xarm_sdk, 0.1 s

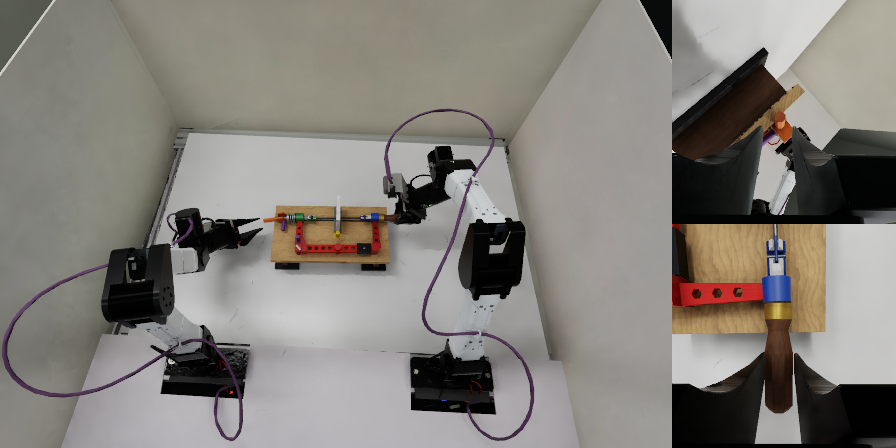R 394 -170 99, -2 71 -71, 100 2 -1, 26. L 360 228 77, 67 -57 -48, 69 25 67, 27. Camera -108 -23 984, 47 2 -88, 5 -100 0
right.set_servo_cartesian([393.7, -169.8, 98.8, -179.3, -45.1, 90.6])
right.set_gripper_position(257)
left.set_servo_cartesian([360.4, 227.6, 77.4, 125.4, 34.3, 71.7])
left.set_gripper_position(267)

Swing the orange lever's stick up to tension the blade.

right.set_servo_cartesian([393.9, -167.1, 98.8, -179.0, -45.2, 90.4])
right.set_gripper_position(137)
left.set_servo_cartesian([366.6, 222.7, 76.3, 125.1, 33.8, 72.1])
